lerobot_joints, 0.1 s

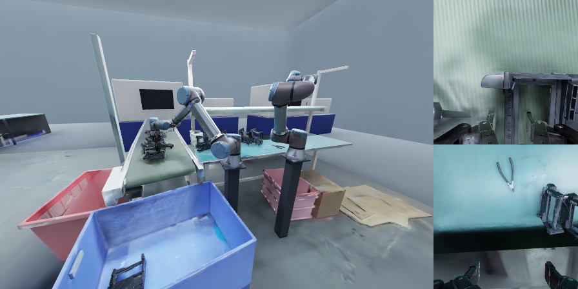R joints 44 -125 111 -95 -70 -41, 378 -349 428, 48 1 -88, 1 100 2, 88. L joints 136 -50 85 -125 -90 -48, 391 868 10, 0 0 -100, -100 -7 0, 44. Camera -900 611 473, 93 -22 -30, -23 -97 0
{"right_j1.pos": 43.6, "right_j2.pos": -125.5, "right_j3.pos": 110.6, "right_j4.pos": -94.7, "right_j5.pos": -69.6, "right_j6.pos": -41.1, "right_grip.pos": 100, "left_j1.pos": 135.7, "left_j2.pos": -49.7, "left_j3.pos": 85.2, "left_j4.pos": -125.1, "left_j5.pos": -90.5, "left_j6.pos": -47.9, "left_grip.pos": 50}

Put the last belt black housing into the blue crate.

{"right_j1.pos": 43.6, "right_j2.pos": -125.5, "right_j3.pos": 110.6, "right_j4.pos": -94.7, "right_j5.pos": -69.6, "right_j6.pos": -41.1, "right_grip.pos": 100, "left_j1.pos": 135.6, "left_j2.pos": -49.6, "left_j3.pos": 85.5, "left_j4.pos": -125.5, "left_j5.pos": -90.5, "left_j6.pos": -47.4, "left_grip.pos": 5}
